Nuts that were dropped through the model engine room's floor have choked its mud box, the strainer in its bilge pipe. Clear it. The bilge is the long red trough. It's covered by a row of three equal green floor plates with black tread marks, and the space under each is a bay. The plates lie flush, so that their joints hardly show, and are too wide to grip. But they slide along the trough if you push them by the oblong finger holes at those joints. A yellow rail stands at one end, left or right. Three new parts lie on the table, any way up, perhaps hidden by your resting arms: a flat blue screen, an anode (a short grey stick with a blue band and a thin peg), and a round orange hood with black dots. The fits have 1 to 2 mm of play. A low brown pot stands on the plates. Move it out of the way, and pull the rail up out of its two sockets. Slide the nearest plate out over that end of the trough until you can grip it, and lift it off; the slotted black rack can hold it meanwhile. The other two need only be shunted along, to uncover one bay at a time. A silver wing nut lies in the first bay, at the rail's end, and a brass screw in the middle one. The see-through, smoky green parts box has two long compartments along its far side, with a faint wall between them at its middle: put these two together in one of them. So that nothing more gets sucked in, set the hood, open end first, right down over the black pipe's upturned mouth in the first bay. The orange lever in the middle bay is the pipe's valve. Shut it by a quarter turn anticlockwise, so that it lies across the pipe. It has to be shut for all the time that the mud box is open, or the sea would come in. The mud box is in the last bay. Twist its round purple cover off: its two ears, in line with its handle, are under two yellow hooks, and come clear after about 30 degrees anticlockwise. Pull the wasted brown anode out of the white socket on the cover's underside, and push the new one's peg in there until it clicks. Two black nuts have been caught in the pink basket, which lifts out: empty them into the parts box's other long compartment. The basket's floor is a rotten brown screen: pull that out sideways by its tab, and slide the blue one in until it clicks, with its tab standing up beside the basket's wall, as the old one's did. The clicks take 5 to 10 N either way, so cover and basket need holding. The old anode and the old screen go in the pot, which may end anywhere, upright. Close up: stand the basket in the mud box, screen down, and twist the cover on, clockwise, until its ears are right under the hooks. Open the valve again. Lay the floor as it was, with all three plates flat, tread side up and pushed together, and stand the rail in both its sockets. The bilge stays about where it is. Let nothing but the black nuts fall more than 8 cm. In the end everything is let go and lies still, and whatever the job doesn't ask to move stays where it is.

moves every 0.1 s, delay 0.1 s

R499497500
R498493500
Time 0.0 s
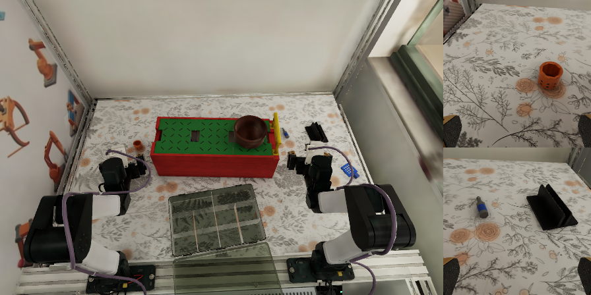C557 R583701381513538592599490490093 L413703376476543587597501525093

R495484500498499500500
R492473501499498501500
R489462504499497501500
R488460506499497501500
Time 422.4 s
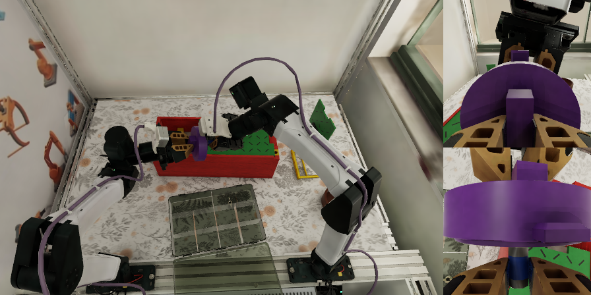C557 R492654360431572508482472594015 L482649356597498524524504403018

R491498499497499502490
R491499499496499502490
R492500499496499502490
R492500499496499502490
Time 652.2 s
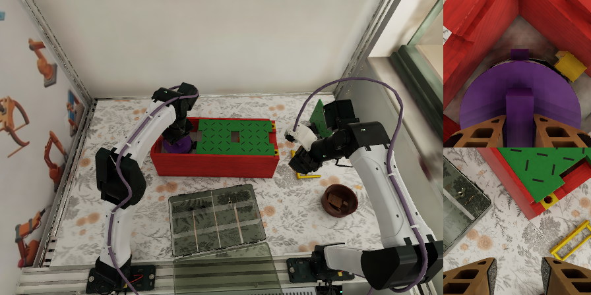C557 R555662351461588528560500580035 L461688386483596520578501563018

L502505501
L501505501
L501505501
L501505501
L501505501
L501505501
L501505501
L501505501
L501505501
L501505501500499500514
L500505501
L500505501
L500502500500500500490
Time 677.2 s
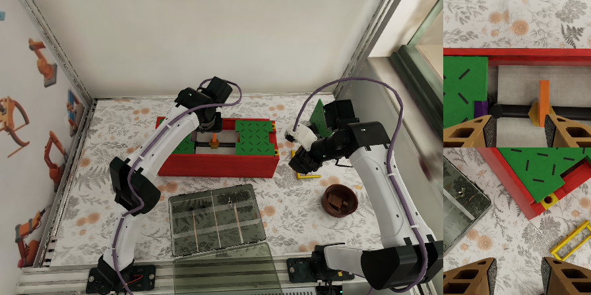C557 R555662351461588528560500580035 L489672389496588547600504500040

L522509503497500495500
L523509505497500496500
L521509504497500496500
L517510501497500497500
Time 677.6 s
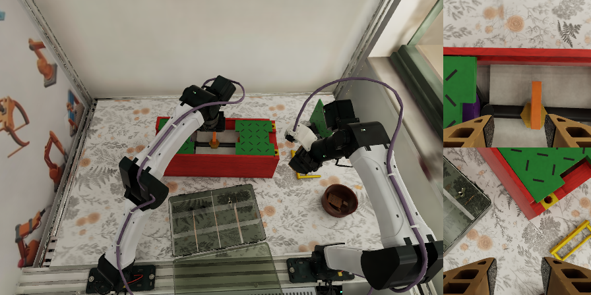C557 R555662351461588528560500580035 L492674391496590544600504501040

L515510498497500498500
L515507500499500497500
L516506501500501496500
L515507501500501496500
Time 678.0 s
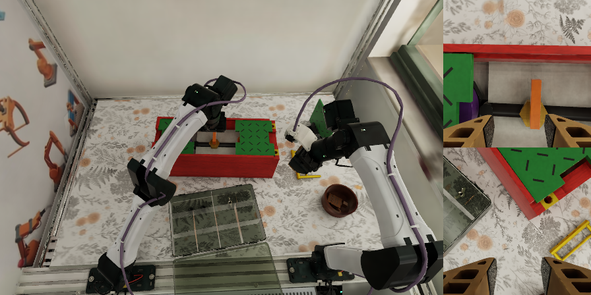C557 R555662351461588528560500580035 L491675390495591541600505501040

L516506503501501495500
L517505504501501495500
L518501505503501494500
L518496506504501493500
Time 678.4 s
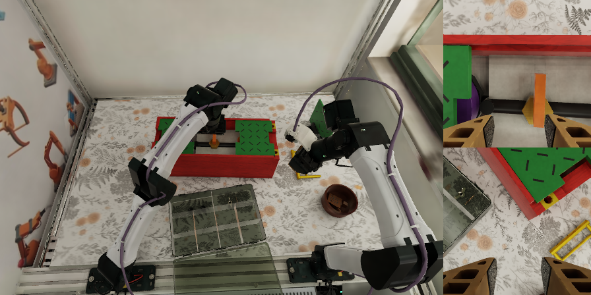C557 R555662351461588528560500580035 L491677388493592538600507501040

L518500506504500494500
L518500506504500494500
L517500506504500494500
L518498507504501494500
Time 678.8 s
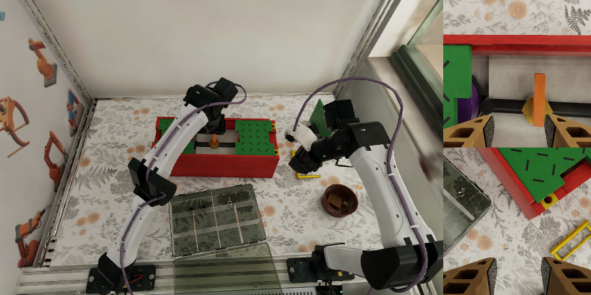C557 R555662351461588528560500580035 L491677388493593537600507501040

L518495508505501493500
L519493508506501492500
L518498507504501494500
L518498507504501494500
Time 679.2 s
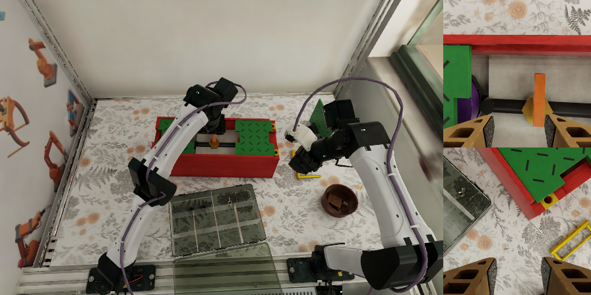C557 R555662351461588528560500580035 L491677388493593537600507501040

L518493508506500493500
L518499507504501494500
L517504506503501495500
L517504505503501495500
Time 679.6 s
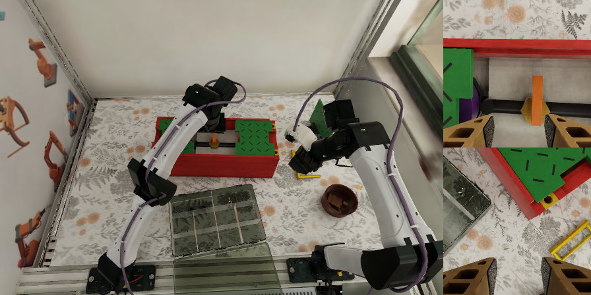C557 R555662351461588528560500580035 L491676389494592539600506501040

L517503506503501495500
L519493508506500493500
L520487510508500491500
L519490509507501492500
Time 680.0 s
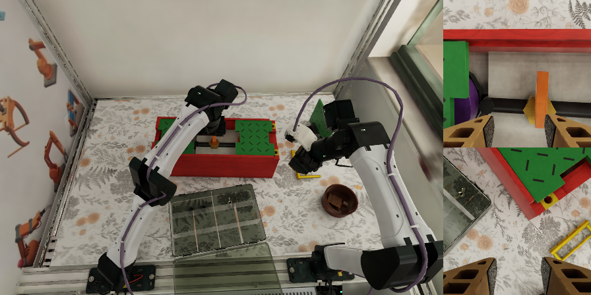C557 R555662351461588528560500580035 L491678388492593536600508501040

L518495507505501493500
L518495507505501493500
L519492508506501493500
L524490510508501490500
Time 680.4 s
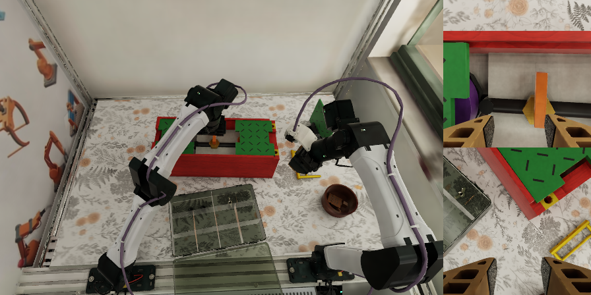C557 R555662351461588528560500580035 L491678388493593536600508501040

L529488512509501489500
L532489513509501488500
L530486513510501487500
L526496511506501490500
L522502509504500492500
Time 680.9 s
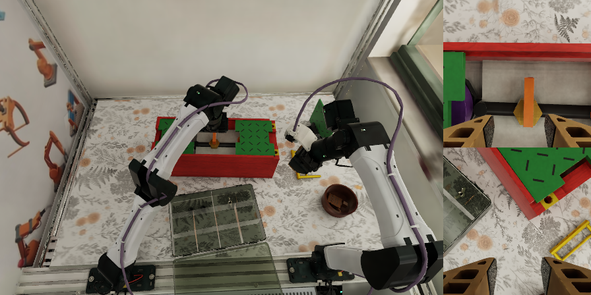C557 R555662351461588528560500580035 L493675389496591541600504500040

L519498508504500493500
L516499507504500494500
L513500506503500495500
L510504505501500497500
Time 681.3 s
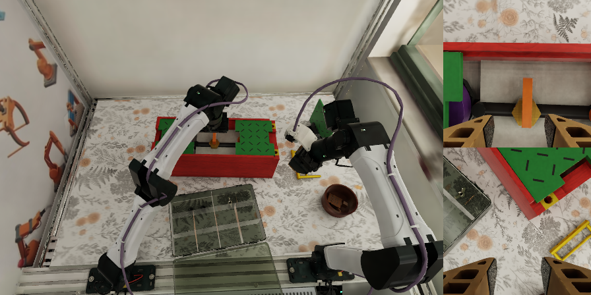C557 R555662351461588528560500580035 L494675389497591541600503501040

L507505504501500498500
L508503504
L510503505502500497500
L511499506503500496500
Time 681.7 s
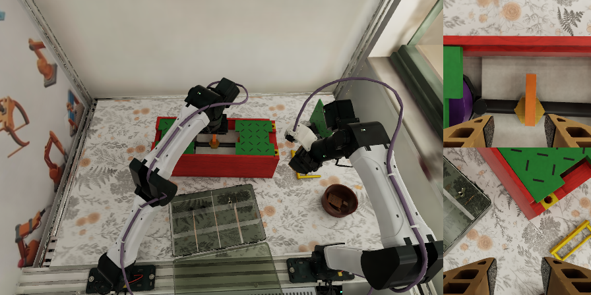C557 R555662351461588528560500580035 L493678388494593537600506500040

L512494508505500495500
L512493508505500495500
L512495509505500495500
L512496509505500495500
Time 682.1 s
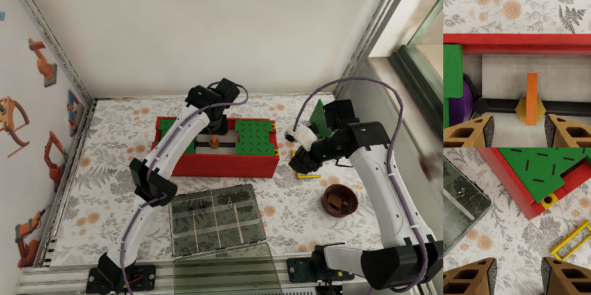C557 R555662351461588528560500580035 L493677388495592538600505500040

L512500509504500495500
L512500508504500496500
L512499508504500495500
L514494510505500494500
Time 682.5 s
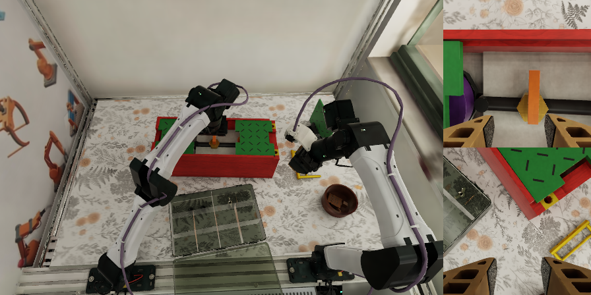C557 R555662351461588528560500580035 L492678387494593537600506500040

L514494510505500494500
L514493510506500494500
L513501508504500496500
L513507507502500497500
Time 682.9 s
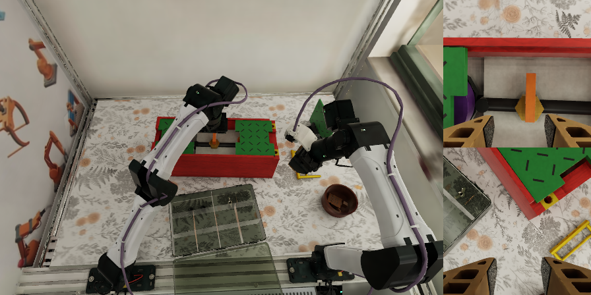C557 R555662351461588528560500580035 L493674388496592539600504500040

L512507508502500497500
L512507508502500497500
L516508511503500496500
L520510513504500494500
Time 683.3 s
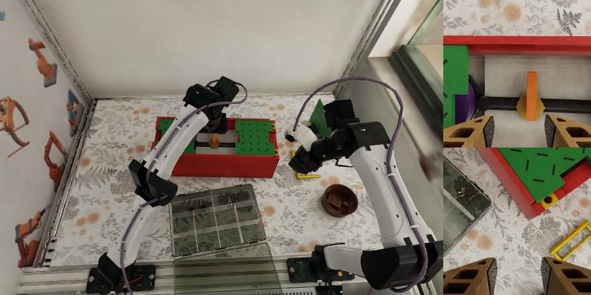C557 R555662351461588528560500580035 L493675388496592539600504500040

L522510515505500494500
L521508515505500493500
L520507515505500493500
L520507513505500494500
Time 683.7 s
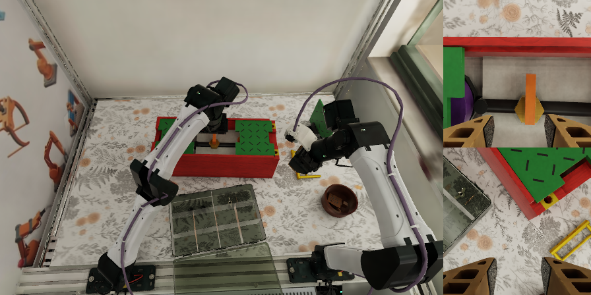C557 R555662351461588528560500580035 L493676388496592539600505500040

L517501511505500494500
L514494510505500494500
L512491508505500494500
L509490506505500495500
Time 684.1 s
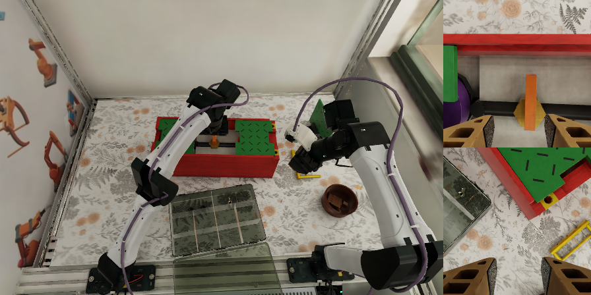C557 R555662351461588528560500580035 L493678389495592538600505500040

L509497505503500496500
L510500505503500496500
L510500506503500496500
L512496507504500495500
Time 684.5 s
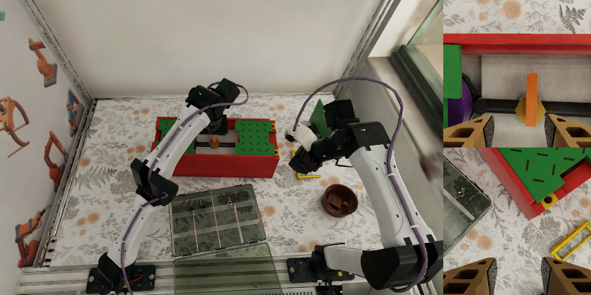C557 R555662351461588528560500580035 L492680387493593535600508500040

L514486510507500493500
L514485510508500492500
L513490509506500494500
L512496508505500495500
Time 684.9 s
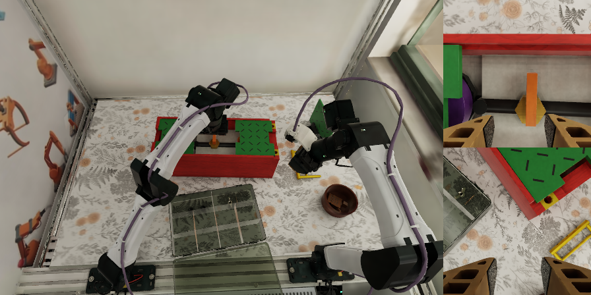C557 R555662351461588528560500580035 L493677388495593537600506500040

L512495507504500495500
L512496507504500495500
L512495508505500495500
L512496508505500495500
